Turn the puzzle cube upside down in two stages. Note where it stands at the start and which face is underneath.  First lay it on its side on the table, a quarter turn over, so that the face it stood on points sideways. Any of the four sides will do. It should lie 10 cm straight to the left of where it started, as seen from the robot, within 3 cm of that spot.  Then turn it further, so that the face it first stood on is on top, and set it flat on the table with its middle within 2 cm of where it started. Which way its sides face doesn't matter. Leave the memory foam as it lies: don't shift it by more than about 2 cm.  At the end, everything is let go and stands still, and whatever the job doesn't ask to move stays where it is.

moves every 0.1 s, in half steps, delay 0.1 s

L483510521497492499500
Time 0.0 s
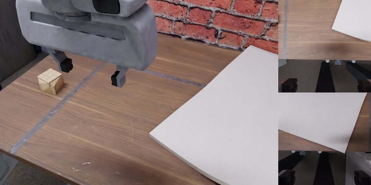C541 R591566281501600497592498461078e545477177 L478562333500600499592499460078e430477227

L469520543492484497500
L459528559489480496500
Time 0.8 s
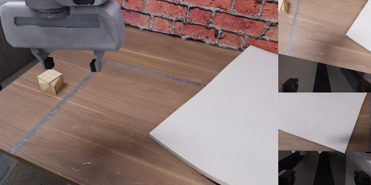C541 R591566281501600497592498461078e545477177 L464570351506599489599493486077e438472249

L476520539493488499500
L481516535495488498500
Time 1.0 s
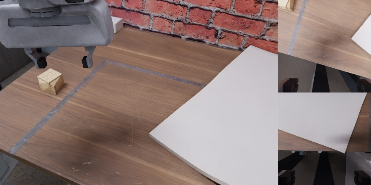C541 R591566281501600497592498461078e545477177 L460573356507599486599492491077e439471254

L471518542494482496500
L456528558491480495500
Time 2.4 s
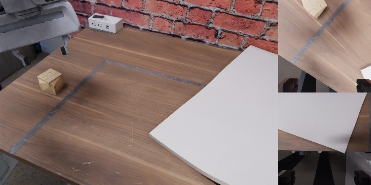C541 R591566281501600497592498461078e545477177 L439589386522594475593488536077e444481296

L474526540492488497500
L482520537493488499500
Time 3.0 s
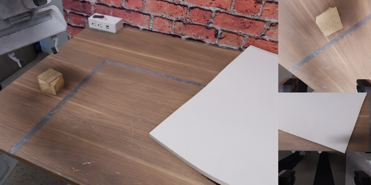C541 R591566281501600497592498461078e545477177 L429599399529591471585489552077e443492311

L478522543492482497500
L464540556491480495500
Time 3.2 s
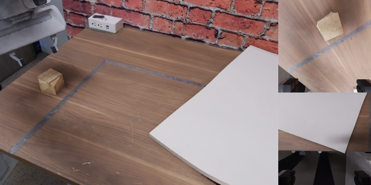C541 R591566281501600497592498461078e545477177 L427600403531590471581490558077e441497316

L475532538494488496500
L484520536492484497500
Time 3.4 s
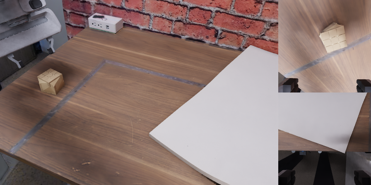C541 R591566281501600497592498461078e545477177 L423605408535589471578490562077e439502320

L483520539490478498500
L473532541491480495500
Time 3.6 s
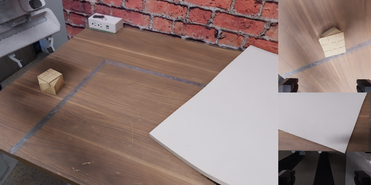C541 R591566281501600497592498461078e545477177 L422606411537588471572492569077e437507324

L480532533491480495500
L491516528489482496500
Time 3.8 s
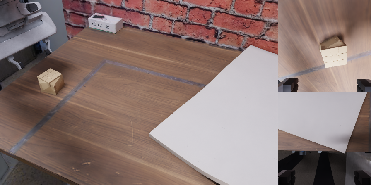C541 R591566281501600497592498461078e545477177 L419610415541586471566494575077e435512327

L491514524492484497500
L491516519495488498500
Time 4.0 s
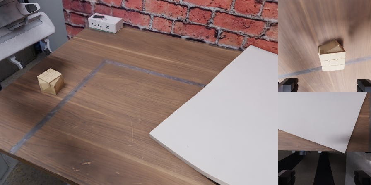C541 R591566281501600497592498461078e545477177 L418611417543585470562496579077e433516329

L493512514495486498500
L497508512492486497500
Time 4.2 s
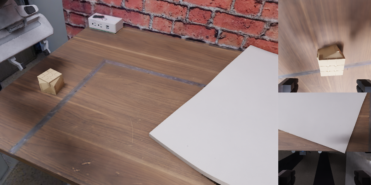C541 R591566281501600497592498461078e545477177 L417613418545584471558497582077e432519330

L496510511494486496500
L494512511494486496500
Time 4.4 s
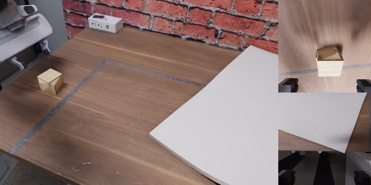C541 R591566281501600497592498461078e545477177 L417614419548583471553499585077e431521331

L498508510497490497500
L498506510495490498500
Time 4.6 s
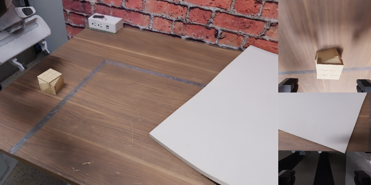C541 R591566281501600497592498461078e545477177 L416614420550582472550499587077e430523331

L497508508495488498500
L498506505497494497500
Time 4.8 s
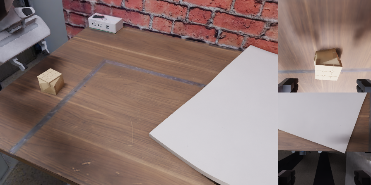C541 R591566281501600497592498461078e545477177 L416615421551582473546501589077e429524332

hold
hold
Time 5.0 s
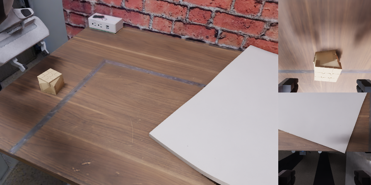C541 R591566281501600497592498461078e545477177 L416615421552581473545501589077e429525332

hold
hold
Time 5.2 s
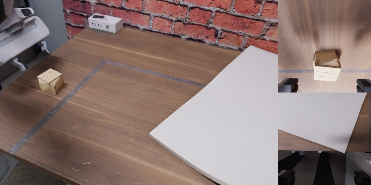C541 R591566281501600497592498461078e545477177 L416615421552581473545501589077e429525332

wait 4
L513524494501496502500
L525544487501494502500
L525538487
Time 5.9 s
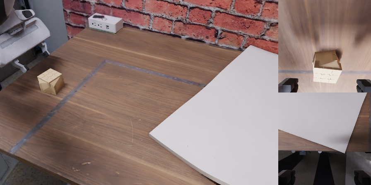C541 R591566281501600497592498461078e545477177 L418620420552581473543502590077e430525332

L520524491
L512516492
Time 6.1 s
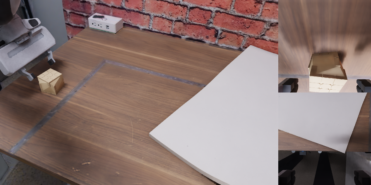C541 R591566281501600497592498461078e545477177 L420623419552581474543502590077e431525332

L516526491
L515524493
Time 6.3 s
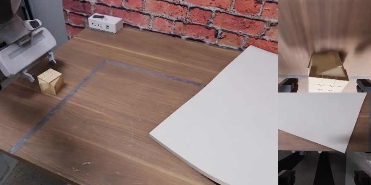C541 R591566281501600497592498461078e545477177 L422626418552581474543502590077e432525333

L512516497
L506512495
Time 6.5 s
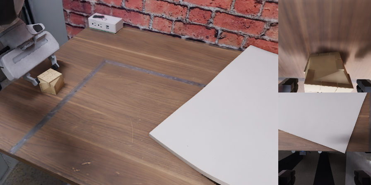C541 R591566281501600497592498461078e545477177 L423627418552581474543502590077e433525333

L506514495
L507512497
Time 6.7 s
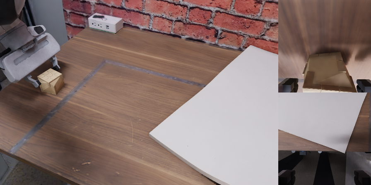C541 R591566281501600497592498461078e545477177 L424629417552581474543502590077e433525333

L510512498
L505508497
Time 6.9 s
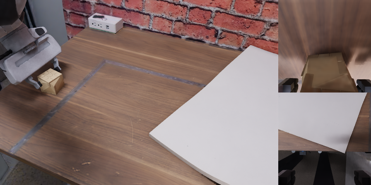C541 R591566281501600497592498461078e545477177 L425630417552581474543502590077e433525333

L504508498500500500495
L502506499500500500495
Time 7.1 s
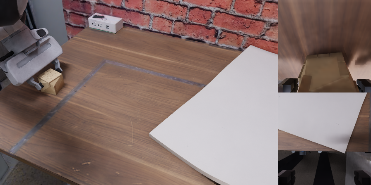C541 R591566281501600497592498461078e545477177 L425630417552581474543502590077e433525333

L502504499500500500495
L502500499502500499491
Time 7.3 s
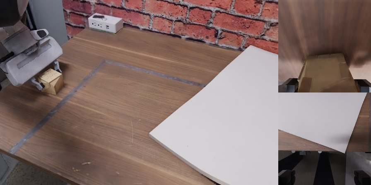C541 R591566281501600497592498461078e545477177 L425631417552581473543502590069e433525333

L500500500502498499495
L500500500500498500491
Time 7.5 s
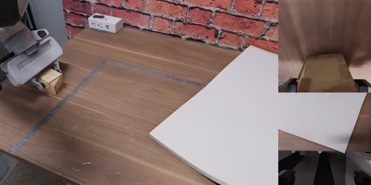C541 R591566281501600497592498461078e545477177 L425631417552581474543501590060e433525333

L501500497500500500491
L500498500500500500495
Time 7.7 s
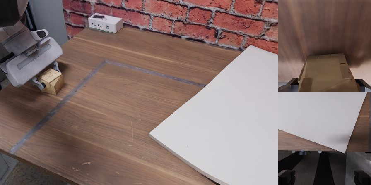C541 R591566281501600497592498461078e545477177 L425631417552581474543502590060e433525333

L500498500500500500491
L500500500500500500495
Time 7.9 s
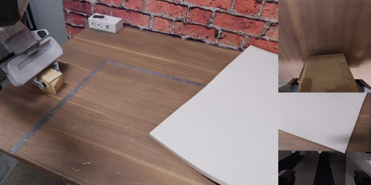C541 R591566281501600497592498461078e545477177 L425631417552581474543502590059e433525333

L500488500502498508495
L500476500503496516495
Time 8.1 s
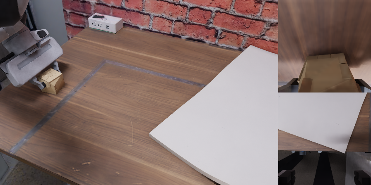C541 R591566281501600497592498461078e545477177 L425631417551582475542502591059e434524333

L499466498506494528506
L497470499508492536500
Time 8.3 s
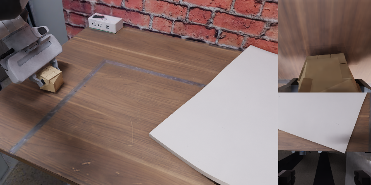C541 R591566281501600497592498461078e545477177 L425626417544587477540504592059e438519331

L489482501507490539500
L486488502507490539500
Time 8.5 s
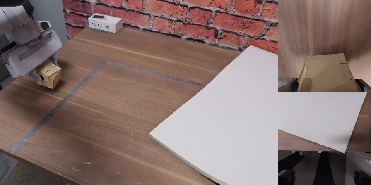C541 R591566281501600497592498461078e545477177 L424624418531593482536506593059e443515329

L477490506507492539500
L477490506507492539500
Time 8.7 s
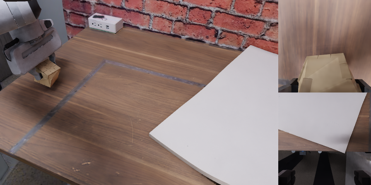C541 R591566281501600497592498461078e545477177 L421623419518597485531508595059e447512328

L477494508506490537500
L476496509507490539500
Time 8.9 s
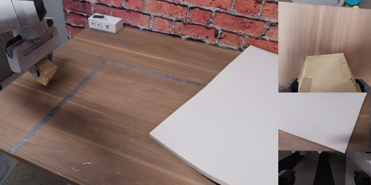C541 R591566281501600497592498461078e545477177 L419622420505599488527510596059e452512327

L474500510507490539500
L475500512507492539500
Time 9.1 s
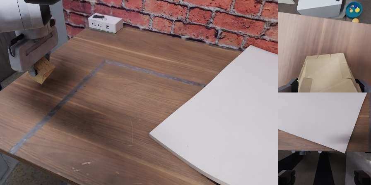C541 R591566281501600497592498461078e545477177 L416621421491599491521511597059e456512327

L473502513507492539500
L472502511507490539500
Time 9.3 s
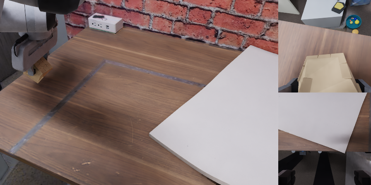C541 R591566281501600497592498461078e545477177 L414621422478597493517511598059e461515327

L474504510507490539500
L476506511508490541500
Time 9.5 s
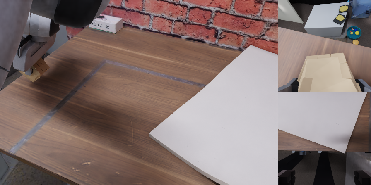C541 R591566281501600497592498461078e545477177 L411622423465594494512510599059e466518327

L478510510508492541500
L481512511507492539500
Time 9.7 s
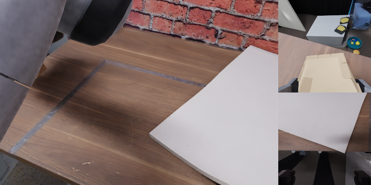C541 R591566281501600497592498461078e545477177 L408623424452588495507509599059e471523327

L481514511507490539500
L483514510506492537500
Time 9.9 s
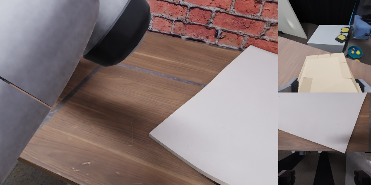C541 R591566281501600497592498461078e545477177 L406624425441580496502507600059e476530328

L492510506505494524500
L495508504504496518500
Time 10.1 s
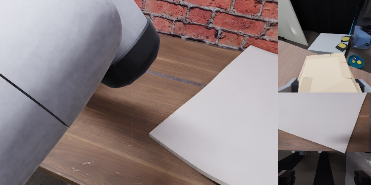C541 R591566281501600497592498461078e545477177 L406626425433574496499505600059e479535328

L494504505505494520500
L494512505505494524500
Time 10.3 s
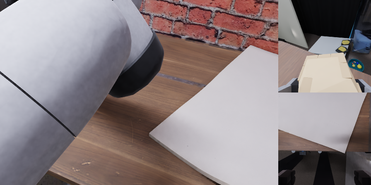C541 R591566281501600497592498461078e545477177 L404626425428570496497503600059e481539328

L502514504502496519500
L499508503503496516500
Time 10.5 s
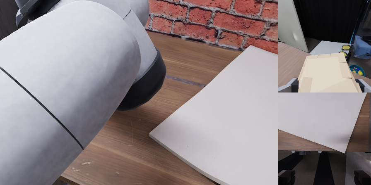C541 R591566281501600497592498461078e545477177 L405629425423564495495502600059e483543328

L495504504503496516500
L497508503501498513500
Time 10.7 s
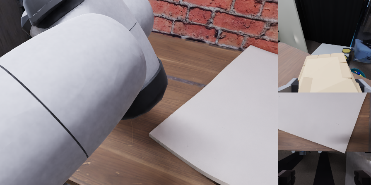C541 R591566281501600497592498461078e545477177 L404628426420560495494500600059e484546327

L503508501501500506500
hold
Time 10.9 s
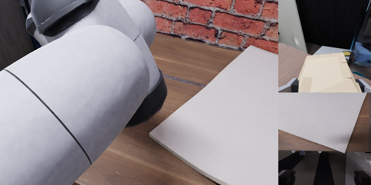C541 R591566281501600497592498461078e545477177 L404630426419558495493500600060e484548327

hold
hold
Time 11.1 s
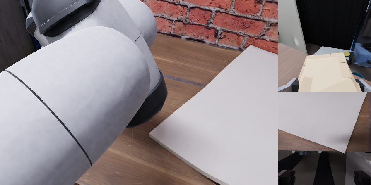C541 R591566281501600497592498461078e545477177 L404629426419558495493500600060e484548327

hold
L503500501500500500518
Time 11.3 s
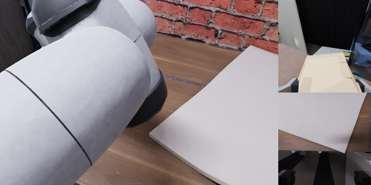C541 R591566281501600497592498461078e545477177 L404629426419558495493500600060e484548327

L503500501500500500518
L507494501499500494513
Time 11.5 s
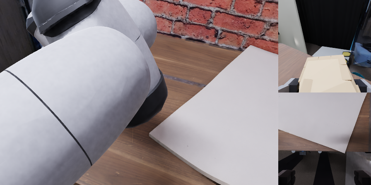C541 R591566281501600497592498461078e545477177 L404629426419558495494500600077e484548327

L513490500500500487500
L521480502501500473500
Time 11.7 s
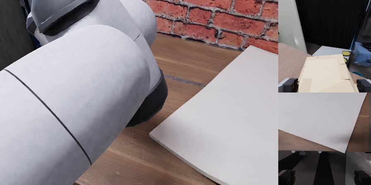C541 R591566281501600497592498461078e545477177 L406628426421561495493500600077e484545327

L520478500502500466500
L515476500502500462500
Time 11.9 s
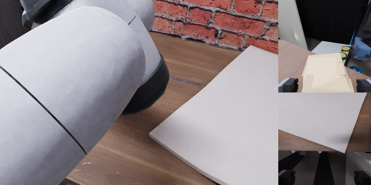C541 R591566281501600497592498461078e545477177 L408625426429571495493500600077e482538327

L511476499501500460500
L504480500501500460500
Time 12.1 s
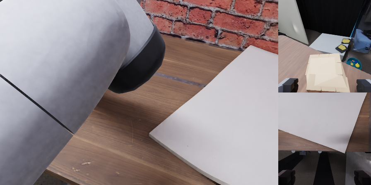C541 R591566281501600497592498461078e545477177 L410623426440580496493500600077e478530327

L498480501501500460500
L491486500501500460500
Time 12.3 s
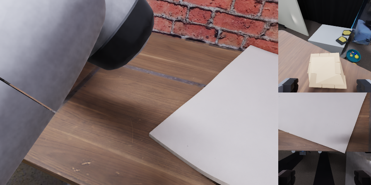C541 R591566281501600497592498461078e545477177 L409620426453588496493501600077e472524328

L491488500503500459500
L488492499503500459500
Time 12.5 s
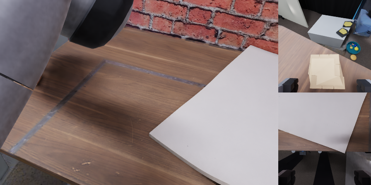C541 R591566281501600497592498461078e545477177 L408619426466594497493501600077e465519328

L487496500501502460500
L485500500501502460500
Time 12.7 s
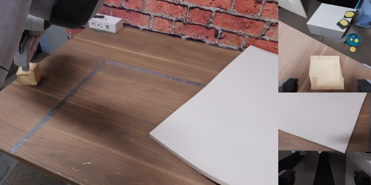C541 R591566281501600497592498461078e545477177 L407618426480598497493501600077e458515328

L486500502503500459500
L485500500503500459500
